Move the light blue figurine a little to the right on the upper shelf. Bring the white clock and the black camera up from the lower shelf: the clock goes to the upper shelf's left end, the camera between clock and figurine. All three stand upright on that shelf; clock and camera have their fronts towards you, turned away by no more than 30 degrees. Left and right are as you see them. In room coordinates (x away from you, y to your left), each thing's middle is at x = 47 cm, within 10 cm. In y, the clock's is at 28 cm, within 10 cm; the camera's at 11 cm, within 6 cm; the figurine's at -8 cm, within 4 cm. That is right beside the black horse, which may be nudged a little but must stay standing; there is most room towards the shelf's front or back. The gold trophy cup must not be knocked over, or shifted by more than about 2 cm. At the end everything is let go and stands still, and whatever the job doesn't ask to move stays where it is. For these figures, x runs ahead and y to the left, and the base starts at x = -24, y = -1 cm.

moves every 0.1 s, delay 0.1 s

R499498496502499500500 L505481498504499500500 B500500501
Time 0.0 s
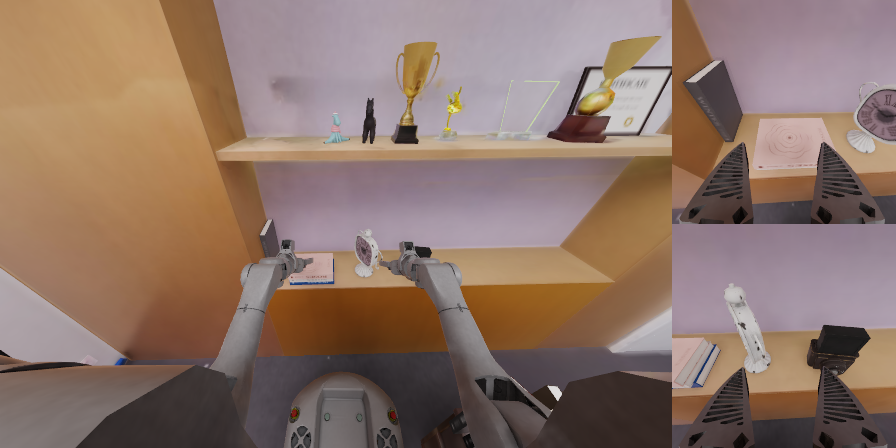C533 R571661407500565576600500500119e559603260 L462659411503563578600496499118e446603261 E500533

R499495491504499500500 L511462496507499500500
R498494486506499500493 L516447492510498500490
R497494484506498500493 L516441490511497501490
R496495482506498500493 L518438490511498501489
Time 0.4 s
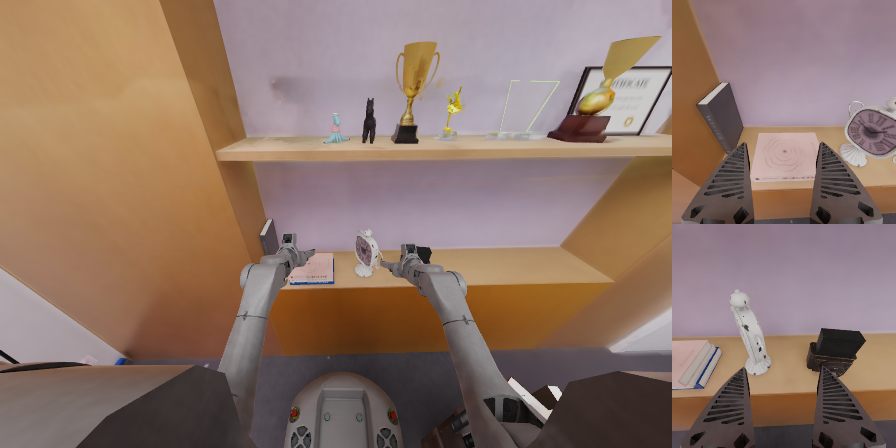C533 R571659403499559581600499501112e560604253 L467638409501551586600496501108e450604256 E500533

R496494483506498501500 L517438490511498500494
R495495482506497501494 L516437491511498500491
R498494483507498500500 L517437492512497501494
R500494482507499500494 L516436493512497501491
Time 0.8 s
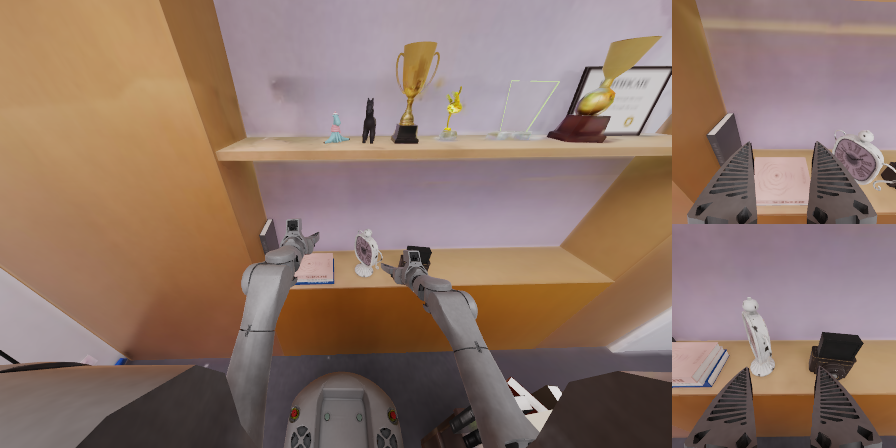C533 R569655397496551586600500504105e561605242 L475612406498536593600497503097e455605251 E500533

R499494482506498501500 L516435494512498501494e503500501
R499494482506498501494 L515433495512498501491e500499507
R500494483507498500500 L517433497512499501494
R499494483507498500494 L517431498512499501491
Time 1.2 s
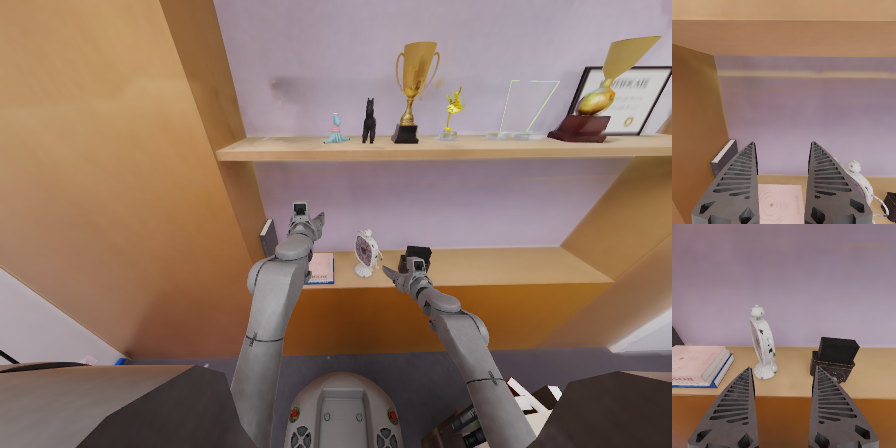C533 R568652390494542590600500507097e562604231 L483586403496521598600497505085e458605252 E500533

R500494483506499501500 L515431499512498501494
R500493483506499501495 L515432500511499501492
R499492483507498501500 L515432501510499501495
R499493482507498501500 L516431504510499501500
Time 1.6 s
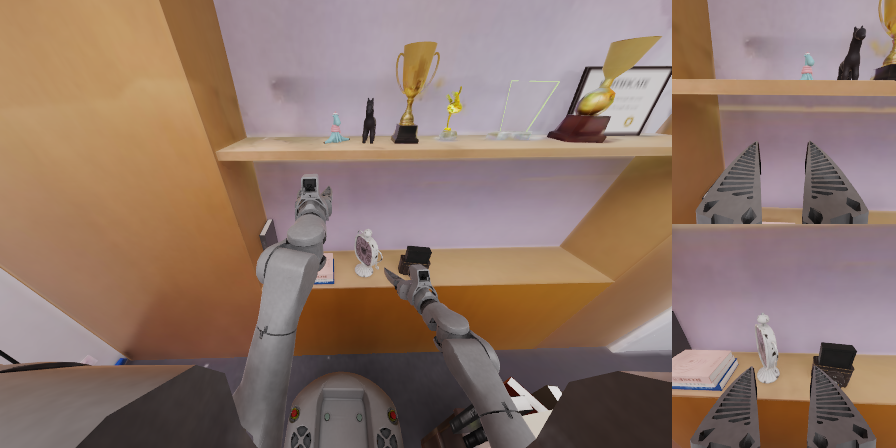C533 R567649384491533594600500509091e563603222 L490559403495506600600498506075e461603261 E500533

R500495482506498500500 L517431506510500501500e503488542
R500495482506499500500 L516433514509502501500e501483549
R500494483506499501500 L517434521507505501500
R500494483506498501500 L515448539502509501500
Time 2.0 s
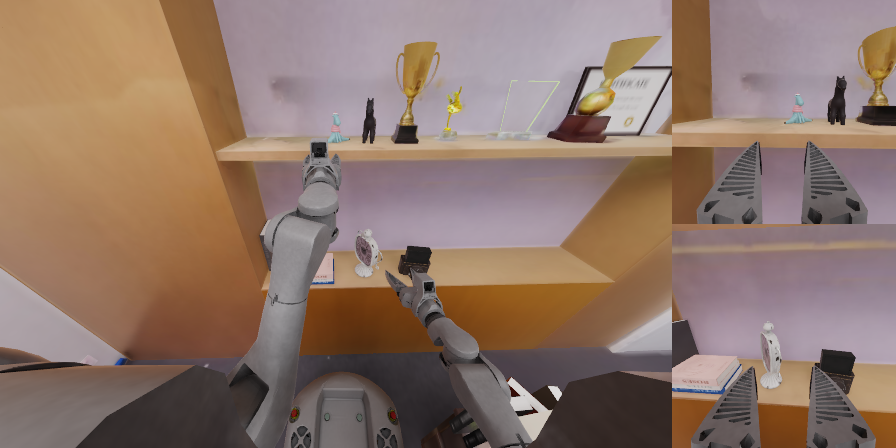C533 R566646378489524596599500511091e563601215 L496533408497494600600498503075e463596278 E500533

R500494483507498501500 L514459553498512500500
R500495484506499501500 L513471558496511500500
R500495485505499501500 L514478557495511501500
R500495487505499501500 L512490547495508501500e484465538
